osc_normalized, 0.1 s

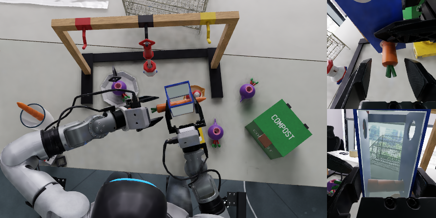R 303 -66 166, 93 32 19, 30 -95 11, 60. L 286 -6 132, 44 -81 -39, -88 -31 -36, 47. Camera 86 -43 927, 24 2 -97, 10 -100 0

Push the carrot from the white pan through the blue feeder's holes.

[0.000, 0.000, 0.000, 0.000, 0.000, 0.000, 0.53, -0.011, 0.023, -0.006, -0.014, 0.014, 0.012, -0.43]
